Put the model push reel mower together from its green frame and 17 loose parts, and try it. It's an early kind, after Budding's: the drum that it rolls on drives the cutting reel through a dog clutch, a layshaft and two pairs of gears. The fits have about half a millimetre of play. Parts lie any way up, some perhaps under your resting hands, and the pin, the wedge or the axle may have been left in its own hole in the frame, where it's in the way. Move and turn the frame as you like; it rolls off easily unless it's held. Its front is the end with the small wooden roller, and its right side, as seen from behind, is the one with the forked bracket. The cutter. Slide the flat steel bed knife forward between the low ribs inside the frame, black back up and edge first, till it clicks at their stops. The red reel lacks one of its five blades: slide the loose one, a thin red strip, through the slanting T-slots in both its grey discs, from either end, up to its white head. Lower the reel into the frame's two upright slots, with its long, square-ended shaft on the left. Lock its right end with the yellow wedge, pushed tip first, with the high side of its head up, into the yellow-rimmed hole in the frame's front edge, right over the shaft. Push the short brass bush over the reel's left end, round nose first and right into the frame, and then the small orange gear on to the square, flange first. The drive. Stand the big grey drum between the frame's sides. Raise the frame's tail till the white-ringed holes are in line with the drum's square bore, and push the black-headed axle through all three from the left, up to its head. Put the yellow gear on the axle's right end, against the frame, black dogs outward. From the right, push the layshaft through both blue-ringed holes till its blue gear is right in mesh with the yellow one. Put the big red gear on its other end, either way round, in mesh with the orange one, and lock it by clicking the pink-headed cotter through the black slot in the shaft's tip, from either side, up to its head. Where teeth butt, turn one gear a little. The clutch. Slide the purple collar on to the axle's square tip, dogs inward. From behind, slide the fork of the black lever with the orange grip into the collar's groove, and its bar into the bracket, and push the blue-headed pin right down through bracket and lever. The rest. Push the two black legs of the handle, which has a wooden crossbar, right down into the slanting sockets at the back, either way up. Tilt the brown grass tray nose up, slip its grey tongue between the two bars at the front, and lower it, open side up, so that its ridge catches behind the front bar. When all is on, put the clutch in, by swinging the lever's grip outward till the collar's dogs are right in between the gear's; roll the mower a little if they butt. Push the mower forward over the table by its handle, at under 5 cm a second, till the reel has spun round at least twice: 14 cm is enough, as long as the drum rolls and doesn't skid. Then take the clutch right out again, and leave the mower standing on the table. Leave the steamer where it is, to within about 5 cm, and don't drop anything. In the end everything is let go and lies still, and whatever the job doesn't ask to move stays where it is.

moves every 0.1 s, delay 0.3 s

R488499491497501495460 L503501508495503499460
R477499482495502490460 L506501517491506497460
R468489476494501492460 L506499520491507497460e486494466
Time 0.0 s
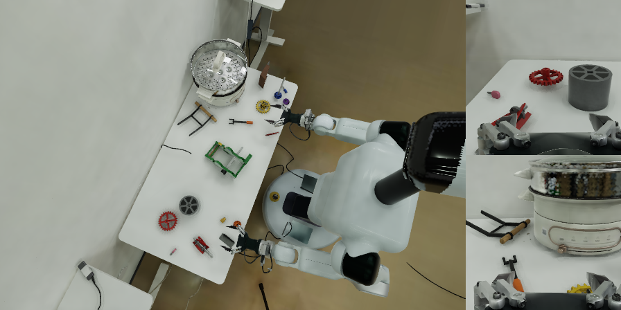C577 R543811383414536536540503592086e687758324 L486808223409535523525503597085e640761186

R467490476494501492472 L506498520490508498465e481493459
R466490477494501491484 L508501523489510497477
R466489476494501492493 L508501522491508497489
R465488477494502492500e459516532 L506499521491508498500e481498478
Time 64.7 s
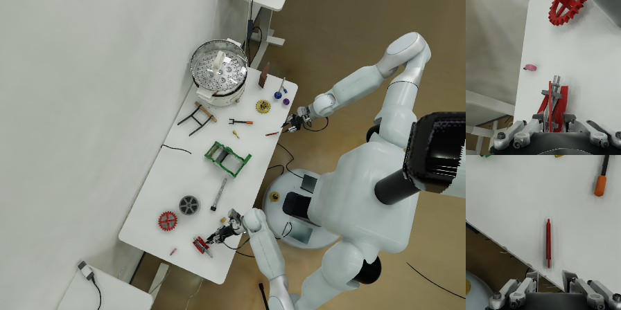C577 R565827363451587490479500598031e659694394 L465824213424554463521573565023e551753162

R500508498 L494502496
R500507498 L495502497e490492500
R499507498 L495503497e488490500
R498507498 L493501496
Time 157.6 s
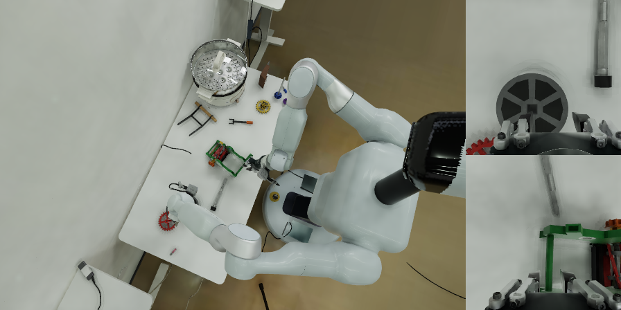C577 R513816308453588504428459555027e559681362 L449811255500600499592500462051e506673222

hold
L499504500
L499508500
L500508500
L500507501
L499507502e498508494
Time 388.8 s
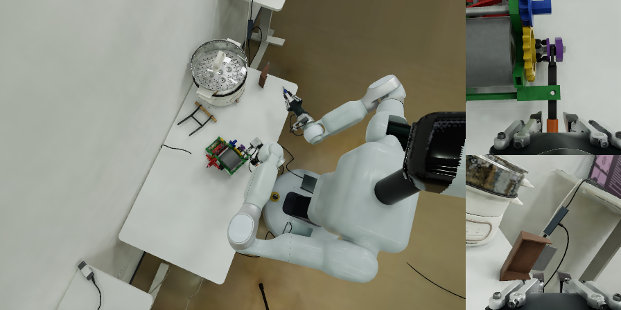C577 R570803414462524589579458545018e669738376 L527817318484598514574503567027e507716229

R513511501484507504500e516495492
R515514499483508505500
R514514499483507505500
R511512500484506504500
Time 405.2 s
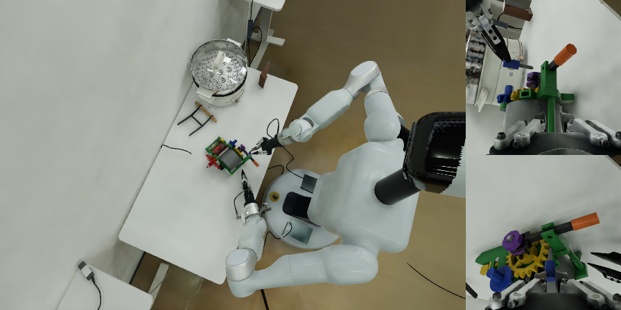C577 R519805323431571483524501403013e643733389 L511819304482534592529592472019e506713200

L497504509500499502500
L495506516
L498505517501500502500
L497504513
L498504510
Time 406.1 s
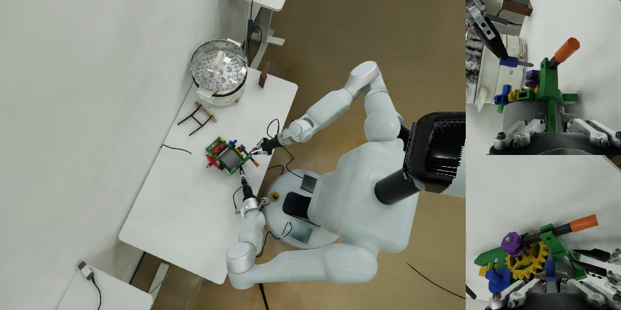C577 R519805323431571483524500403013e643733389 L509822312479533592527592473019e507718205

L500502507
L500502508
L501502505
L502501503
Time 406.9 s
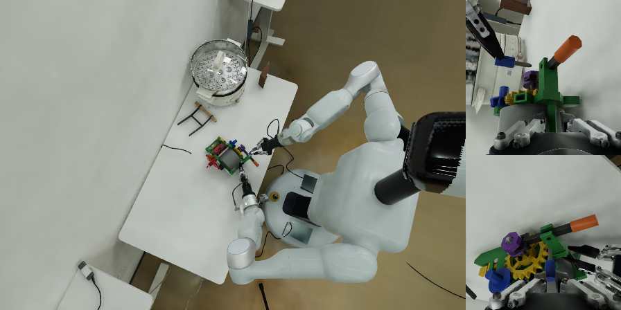C577 R519805323431571483524500403013e643733389 L508823315480533592527592473019e507719207

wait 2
L500500500500500500481
L500500500500500500481
L500500500500500500491
L500500500500500500491
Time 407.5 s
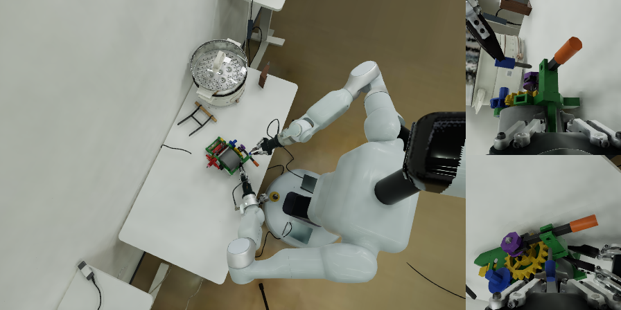C577 R519805323431571483524500403013e643733389 L508823315480533592527592473010e507719207

L500500500500500500491
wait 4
R501505501
R502509501499500500490
R502508502
R501507503
R500506502
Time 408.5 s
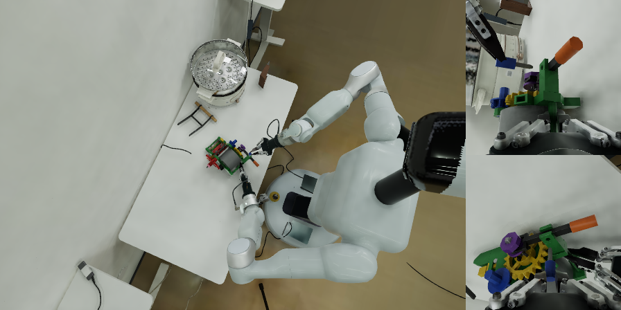C577 R520807323431570482524500403013e643733389 L508823315480533592527592473010e507719207

R500507501
R500507500
R499507499
R500509499
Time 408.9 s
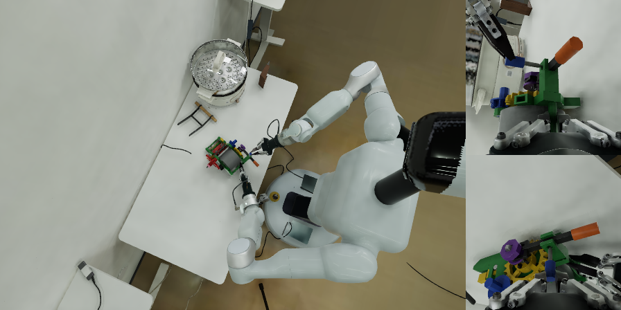C577 R520809324431571483524500403013e644733388 L508823315480533592527592473010e507719207

R500507499
R501505499
R501503499
R501502499
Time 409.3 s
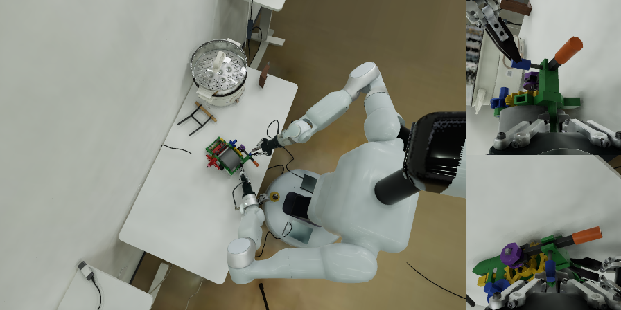C577 R520811324431570483524500403013e644734388 L508823315480533592527592473010e507719207

R501502499
R501502499
R501502499
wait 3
R501505500
R502507500
R502506500
R502506500
R502508500
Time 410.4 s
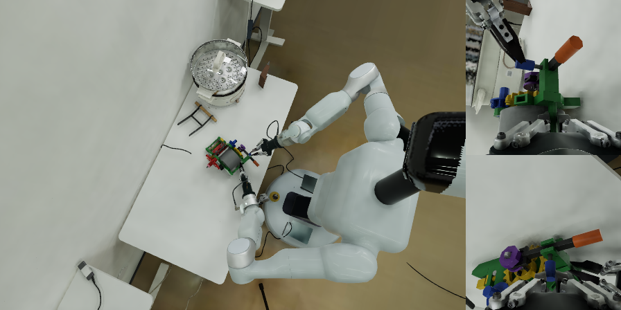C577 R520813324431570483524500403013e643734388 L508823315480533592527592473010e507719207

R502507500
R502507500
R502508500
R502506500
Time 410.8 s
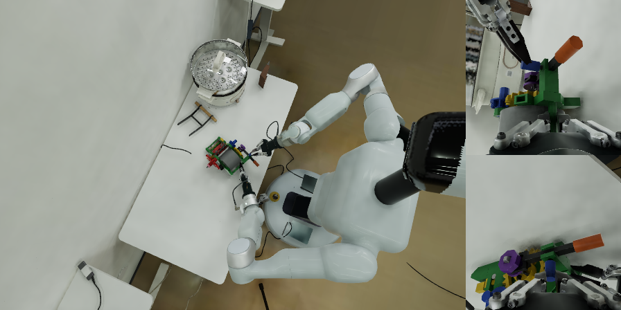C577 R520814324431570483524500403013e643735387 L508823315480533592527592473010e507719207

R502504500
R502504500
R502504500
R502504500
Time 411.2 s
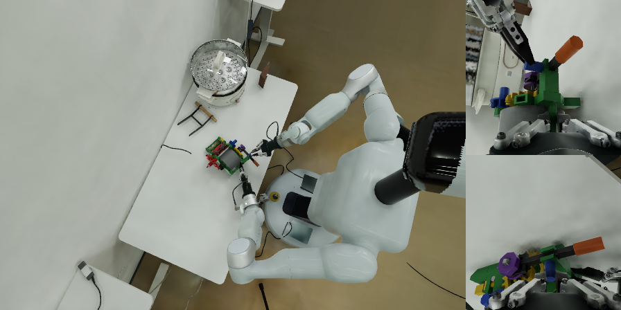C577 R520815324430570483524500403013e643736387 L508823315480533592527592473010e507719207

R502504500
R502504500
R502504500
R502504500
R502504500
R502504500
R502504500
R502504500
R502504500500500499518 L500500500500500500514
R502504500500500499518 L500500500500500500508
R502503500500500499514 L500500500500500500505
R497497501500500501505
R497496501
R497497502
R498497502
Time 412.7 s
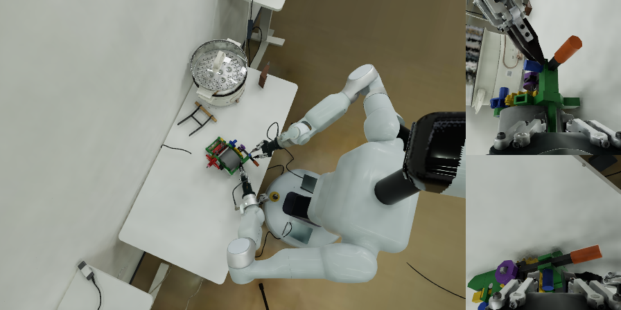C577 R521817323432571482524499403029e643736387 L508823315480533592527592473018e507719207

R502492502 L501497492
R507487503 L503494485
R512479506500502500500 L505492474
R515473508500503500500 L507490469
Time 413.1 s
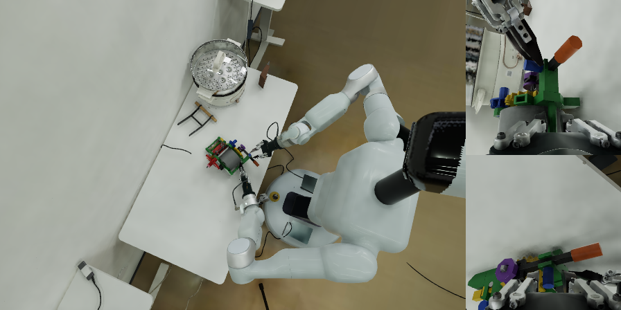C577 R521816323431571482524500403030e644734388 L509822315480533592527593473018e507718206

R503471512501506499500 L504495479
R490473517501509497500 L502499493
R482471515500509498500 L501499500
R476478517500509500500
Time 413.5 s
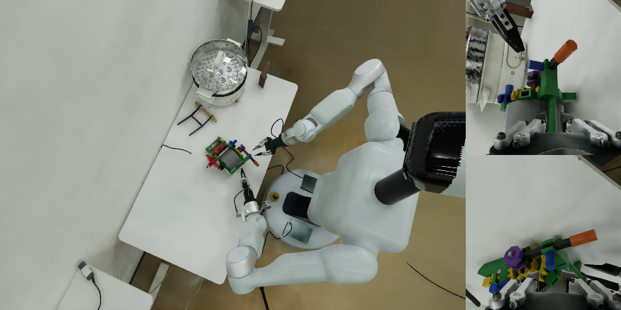C577 R525807327431572487519500402030e646730389 L510820305480533592527592473018e506715201

R472486520500509500500
R472492523500510499500
R470493524500511499500
R471496523500510499500e473506499
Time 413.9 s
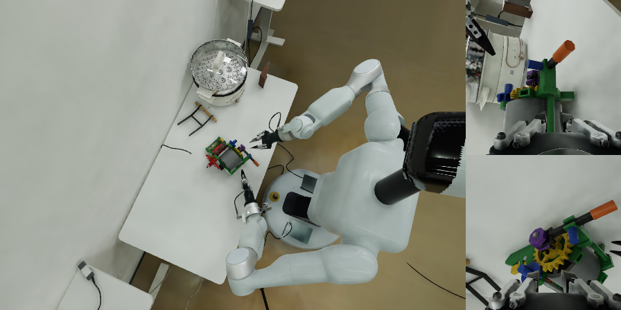C577 R517799335433574497505500400030e642732389 L510820305480533592527592473018e506715200

R471496523500510500500e472502501
R471497526501510500500
R471499524501510500500
R472500523501510499500
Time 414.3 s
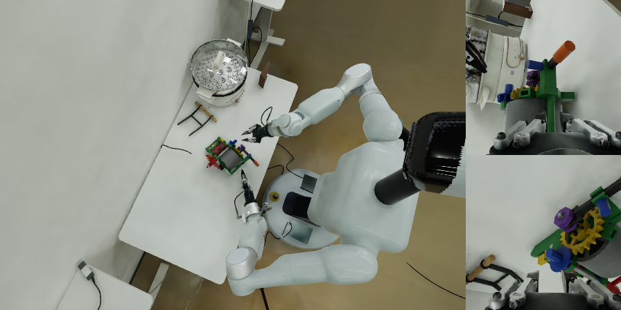C577 R506797346434575508489500401030e633737387 L511819305480533592527592473018e506715200

R483499512500506499500e481497501
R482498512500506500500e481494502
R478500522501508500500
R472501525501510500500
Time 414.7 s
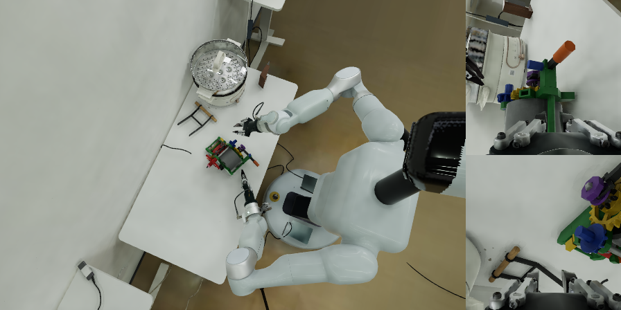C577 R496797354436575516476501403030e623740386 L511819305480533592527592473018e506715200

R483501513500506500500
R482500512500506501500e482497498
R478502520500509501500e477497496
R473502524501510500500
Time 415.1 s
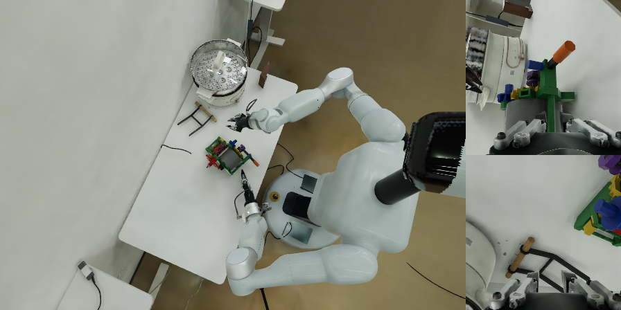C577 R488797363439575525466503406030e615739385 L511819305480533592527592473018e506715200

R473506523501510500500
R473510521501510501500
R474511522501510501500
R478519518501510501500
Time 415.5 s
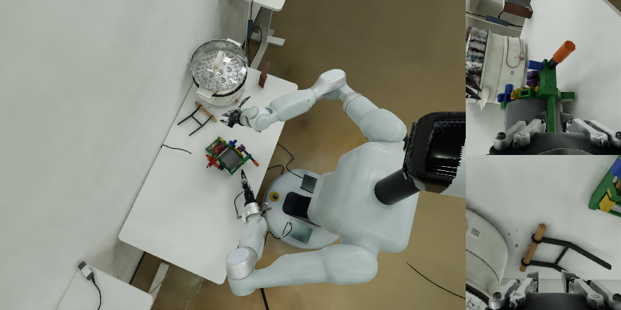C577 R477799374443574535451504413030e605741381 L511819305480533592527592473018e506715200

R482527515502511502500
R487531509501509501500
R492530505500507500500
R494524505501507500500
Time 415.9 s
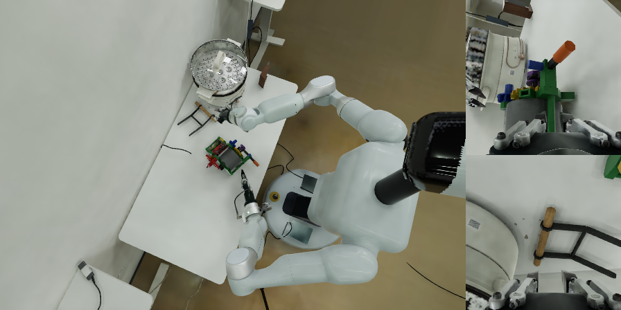C577 R469806382447571545438504421030e596744375 L511819305480533592527592473018e506715200

R496521503501505500500
R496518501501504500500
R499512501
R498509500
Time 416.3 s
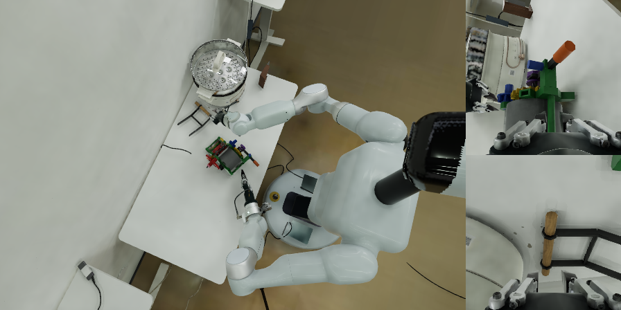C577 R466815385450570551431504427030e591747369 L511819305480533592527592473018e506715200

R497508502
R497507504
R496506503
R496506503
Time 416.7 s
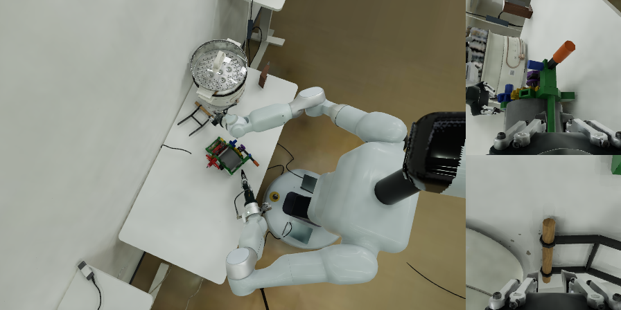C577 R465818385451570552430504428030e589748367 L511819305480533592527592473018e506715200

R497506503
R498505502
R499502501
hold
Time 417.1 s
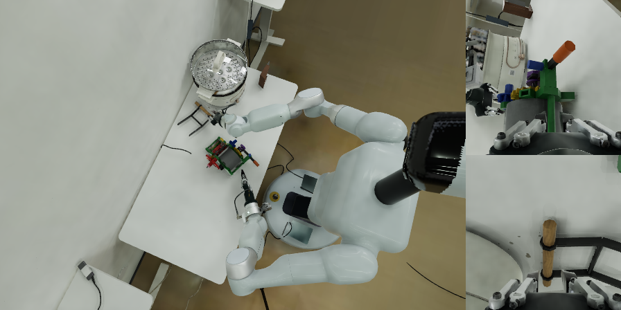C577 R464820387451570552430504428030e588748366 L511819305480533592527592473018e506715200

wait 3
R495509505500500501506
R491516510500500501506
R494516511
R494512509
